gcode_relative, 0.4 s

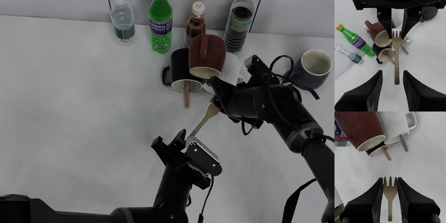R 388 -107 167, 35 35 -87, -42 -77 -48, 24. L 292 -43 167, 86 -14 -49, -41 -77 -49, 35. Camera 21 -24 948, 39 4 -92, 10 -100 0

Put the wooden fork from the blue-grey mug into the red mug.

T1 G91 G1 X0.0 Y0.0 Z0.0 A0.0 B0.0 C0.0 S0.1
T2 G91 G1 X8.0 Y-0.5 Z-5.3 A-0.3 B0.0 C-0.1 S35.7
